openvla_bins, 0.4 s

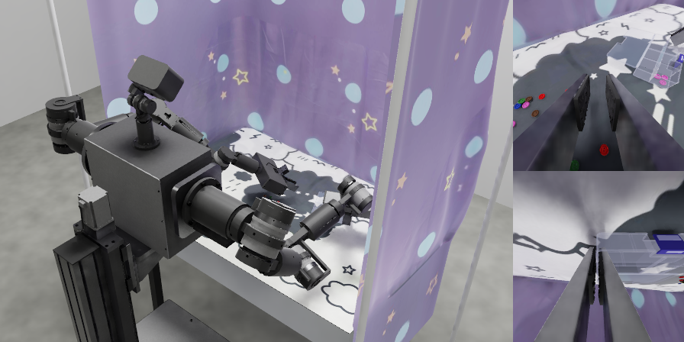R 315 152 1959, 18 37 91, -95 -16 25, 2. L 128 51 2049, 75 35 55, 29 58 -76, 16. Camera 1260, 0 -83 -56

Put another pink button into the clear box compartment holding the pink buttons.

128 128 128 128 128 128 0 84 99 188 107 77 126 45
